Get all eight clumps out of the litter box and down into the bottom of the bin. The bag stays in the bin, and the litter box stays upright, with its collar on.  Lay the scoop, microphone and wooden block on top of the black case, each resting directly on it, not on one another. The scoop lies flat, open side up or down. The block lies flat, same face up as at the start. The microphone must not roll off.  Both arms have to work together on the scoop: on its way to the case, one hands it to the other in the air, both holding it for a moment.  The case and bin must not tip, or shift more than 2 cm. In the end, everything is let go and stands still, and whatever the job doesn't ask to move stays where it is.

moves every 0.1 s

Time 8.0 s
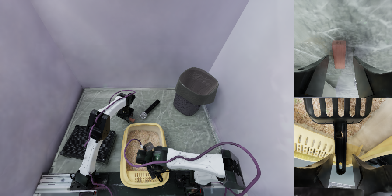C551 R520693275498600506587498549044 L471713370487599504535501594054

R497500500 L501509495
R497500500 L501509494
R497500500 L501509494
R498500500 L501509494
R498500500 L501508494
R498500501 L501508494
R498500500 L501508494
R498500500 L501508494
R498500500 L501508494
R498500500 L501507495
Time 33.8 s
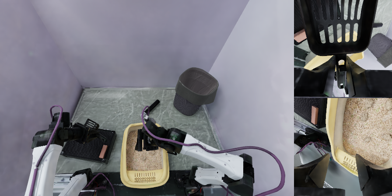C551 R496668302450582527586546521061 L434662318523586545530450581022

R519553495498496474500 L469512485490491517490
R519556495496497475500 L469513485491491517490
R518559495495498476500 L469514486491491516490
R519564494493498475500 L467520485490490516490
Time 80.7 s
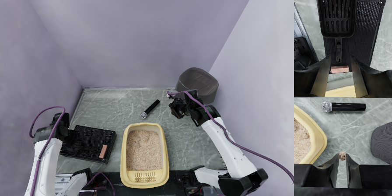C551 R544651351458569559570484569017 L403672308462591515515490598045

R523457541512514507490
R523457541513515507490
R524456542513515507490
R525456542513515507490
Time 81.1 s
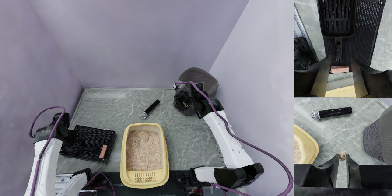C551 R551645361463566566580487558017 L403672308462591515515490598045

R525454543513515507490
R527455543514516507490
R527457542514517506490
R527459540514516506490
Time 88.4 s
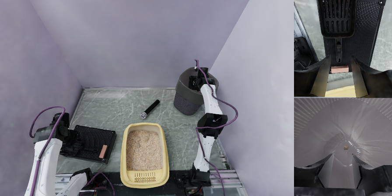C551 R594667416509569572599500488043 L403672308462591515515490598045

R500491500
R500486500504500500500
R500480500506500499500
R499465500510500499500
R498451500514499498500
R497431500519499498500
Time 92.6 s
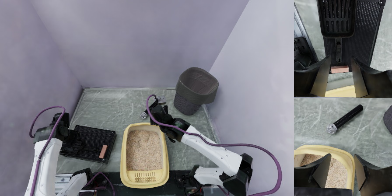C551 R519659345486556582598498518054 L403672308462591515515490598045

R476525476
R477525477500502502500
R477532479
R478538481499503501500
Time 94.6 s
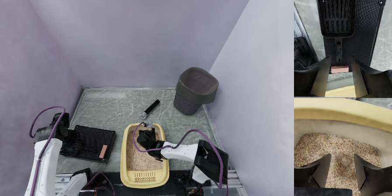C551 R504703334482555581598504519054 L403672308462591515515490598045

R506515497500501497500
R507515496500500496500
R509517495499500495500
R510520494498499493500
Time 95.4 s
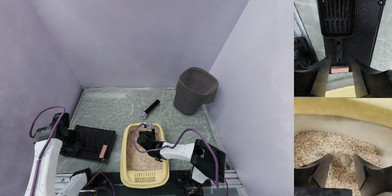C551 R504706333483556581598503519054 L403672308462591515515490598045

R507512495498499495500
R507512495498499495500
R507512495498499495500
R507512495498499495500
R507512495498499495500
R507511495498499495500
R506508496499499496500
R503504497
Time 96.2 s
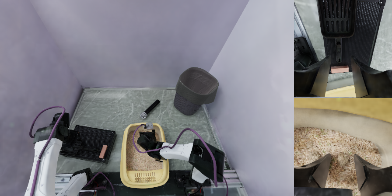C551 R506709333484558580598501519054 L403672308462591515515490598045

R502502498
R502502498
R502502498
R502502498
R501501498
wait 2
R501502499500499498496
R501504498
R501504498500500498460
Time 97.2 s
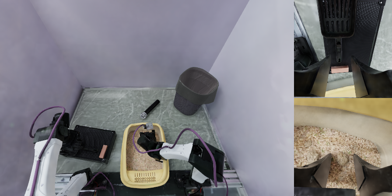C551 R506709332484558580598499520045 L403672308462591515515490598045

R501503499500500499460
R500501500500500499461
R501500500500500499477
R501500500500500499477
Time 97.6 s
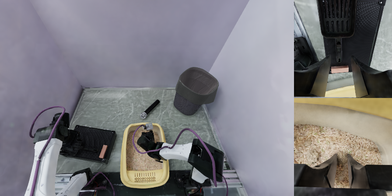C551 R506710332484558580598499520024 L403672308462591515515490598045

R501501500500500499477
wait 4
R501495500
R501490500
R501475500
R501460500
R499440500501500501490
R496425501502500503490
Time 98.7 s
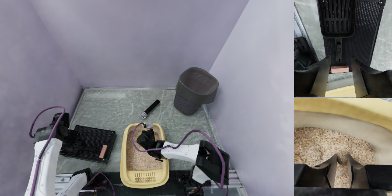C551 R506701332485559580598498520024 L403672308462591515515490598045

R499422501
R504425500
R514434504
R522441509499502497490
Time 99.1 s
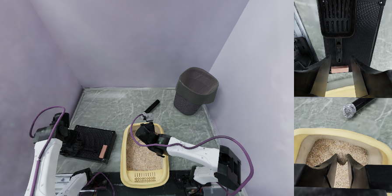C551 R504678333482556581598501521024 L403672308462591515515490598045

R533448518500503497490
R539451526501504498490
R542453531503503499490
R542453534504502500490
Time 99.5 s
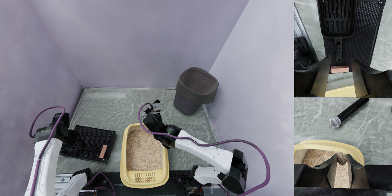C551 R516666343490556582599497514024 L403672308462591515515490598045

R540451535504501501490
R538450536505500502490
R536448535505500502490
R536449534506499502490
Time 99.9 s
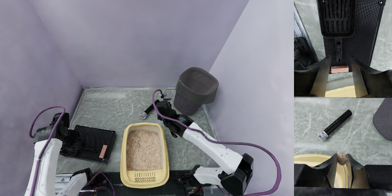C551 R530655355495553585600497508024 L403672308462591515515490598045

R536449534506499502490
R535451536506499502490
R534454537505499502490
R533457537504499501490
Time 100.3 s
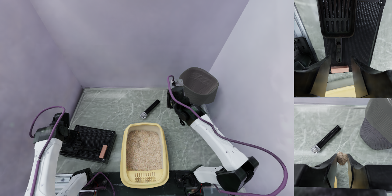C551 R543641368499548588600498503024 L403672308462591515515490598045

R533458536504499501490
R534457536505499501490
R534457536505500501490
R535457536505500501490
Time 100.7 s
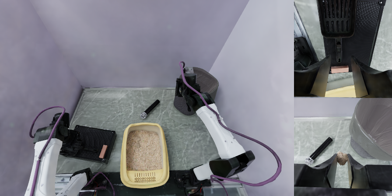C551 R555630381503545589600497498024 L403672308462591515515490598045

R532466533505499501490
R531474530504499501490
R525482524504498501490
R525485525504498502490
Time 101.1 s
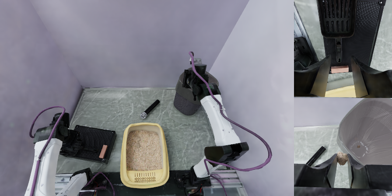C551 R567626391506543590600497494024 L403672308462591515515490598045

R525488527505499502490
R526488528506499502490
R528490530507500502490
R528489532508499501490
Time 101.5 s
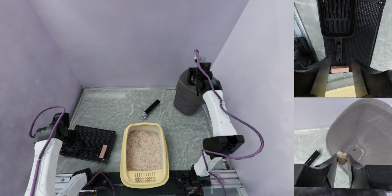C551 R576629399509545589600497492024 L403672308462591515515490598045

R527485533510499501490
R528484534511500501490
R528484534511500501490
R526484532511500501490
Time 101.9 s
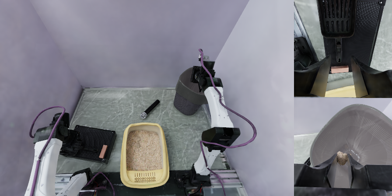C551 R586632409511543589599498489024 L403672308462591515515490598045

R524492530508499501490
R523501526505499502490
R516498520504499502490
R511507513501499502490
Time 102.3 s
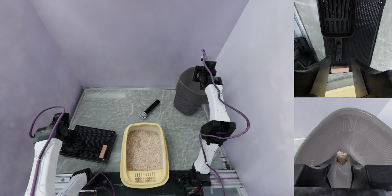C551 R593638416513545589599499486024 L403672308462591515515490598045

R506514507497498502490
R504517503496498502490
R503527502492498503490
R502532501490499503490
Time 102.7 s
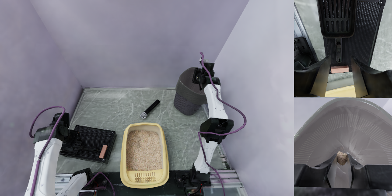C551 R594647417512552585599499487024 L403672308462591515515490598045

R502533500490499503490
R503521499494499502490
R503512499496499502490
R504507499497499502490
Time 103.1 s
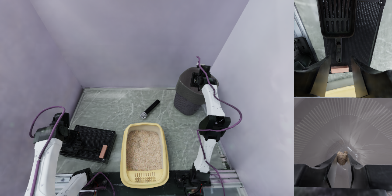C551 R594657417511560579599498487024 L403672308462591515515490598045

R504510500497499502490
R503510501497499502490
R502505501498499502490
R502500501
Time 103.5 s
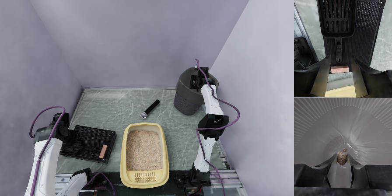C551 R595664416511566575599498487024 L403672308462591515515490598045

R502497501501499502490
R502496502501499502490
R502498502500500502490
R502500502
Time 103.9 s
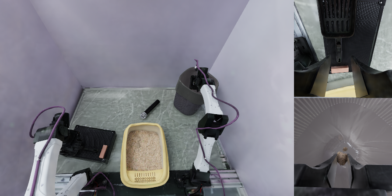C551 R595666416511567573599498487024 L403672308462591515515490598045

R502497502501500502520
R502492501502499502520
R502491501503499502519
R502490502503500502500
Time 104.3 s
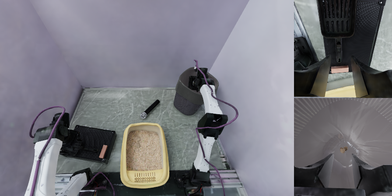C551 R595667416511568572599498487043 L403672308462591515515490598045

R502490502503500502500
R502490502503500502500
R502490502503500502500
R502490502503500502500
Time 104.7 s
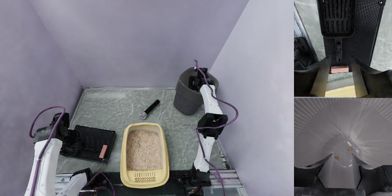C551 R595667416511568572599498487043 L403672308462591515515490598045

R502490502503500502500
R502490502503500502500
R501491502503500501500
R500494501
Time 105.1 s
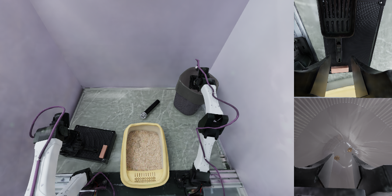C551 R596665416511567573599499487043 L403672308462591515515490598045

R498496501
R498497501
R498496501
R498496501
R498497501
R498497501
R498496501
R498497501
R498496501
R498496501
R498496501
R498496501
R498496501
R498496501
R499497501
R500497501
R500497501
R500497501
R500497501
R500497501
R500491501503500500500
R499485501504500500500
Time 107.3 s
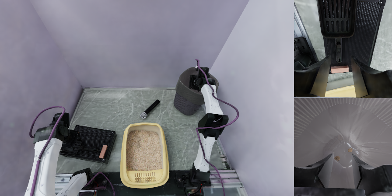C551 R595665417510567574599499487043 L403672308462591515515490598045

R499470501509500499500
R498454500513499499500
R497433500519499498500
R496415500524499497500
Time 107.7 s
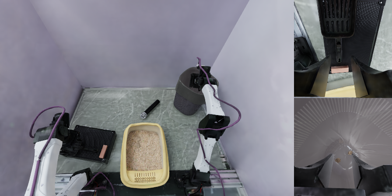C551 R595657417510560579599500488043 L403672308462591515515490598045

R494411498525499497500
R492415496524499497500
R482434488518497498500
R472451481513495499500
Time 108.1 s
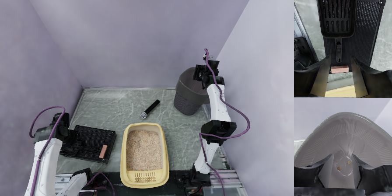C551 R594635416511542590599500488043 L403672308462591515515490598045

R463471473507493499500
R460481469503493500500
R462485469502493500500
R463488470501493500500
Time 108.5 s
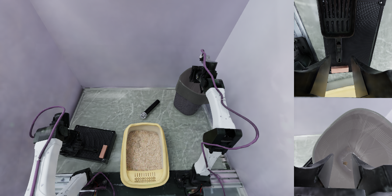C551 R583630406504540591600500496043 L403672308462591515515490598045

R464493469499494500500
R464495468498494500500
R464497467498494501500
R464500464496494501500
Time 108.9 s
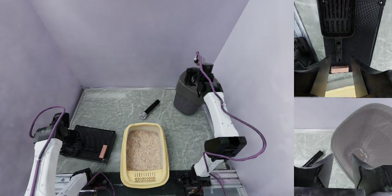C551 R571628398496541591600500504043 L403672308462591515515490598045

R466502463495495501500
R466503463495495501500
R467506462494496500500
R468508462494496500500
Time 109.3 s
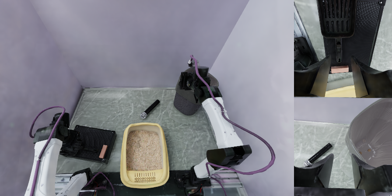C551 R560628388489543590599501512043 L403672308462591515515490598045

R468507463493496500500
R469508463493496500500
R470508463493497500500
R471514462493497500510
